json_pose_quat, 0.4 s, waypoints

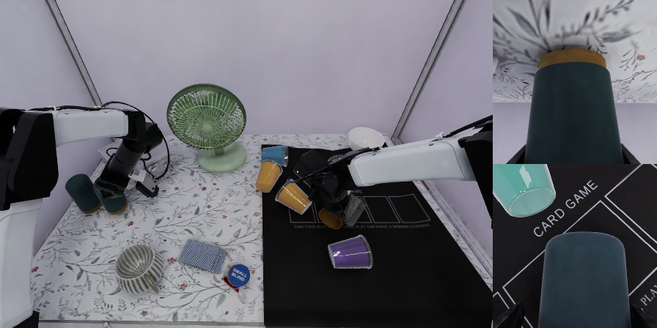R 367 -231 43, 43 -34 -84, -67 -74 -5, 83. L 393 413 87, -6 63 -77, -100 -9 1, 66. Camera -74 2 598, 74 3 -67, 2 -100 -2
{"right": {"position": [0.367, -0.231, 0.043], "rotation": [0.082, 0.891, -0.353, 0.274], "gripper": 0.083}, "left": {"position": [0.393, 0.413, 0.087], "rotation": [0.225, -0.694, 0.637, 0.249], "gripper": 0.066}}

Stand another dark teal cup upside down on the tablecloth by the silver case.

{"right": {"position": [0.364, -0.233, 0.031], "rotation": [0.088, 0.893, -0.355, 0.261], "gripper": 0.082}, "left": {"position": [0.392, 0.413, 0.086], "rotation": [0.224, -0.692, 0.639, 0.250], "gripper": 0.065}}
